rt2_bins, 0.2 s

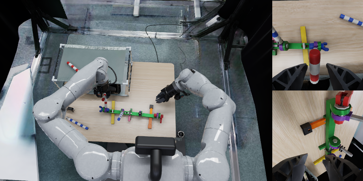R 422 -53 107, -29 65 -70, -85 15 50, 31. L 390 269 191, -21 5 -98, 5 100 4, 32. Camera -23 53 1304, 38 2 -92, 5 -100 0

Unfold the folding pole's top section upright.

0 128 128 128 128 128 128 152 127 129 129 127 92 127 153
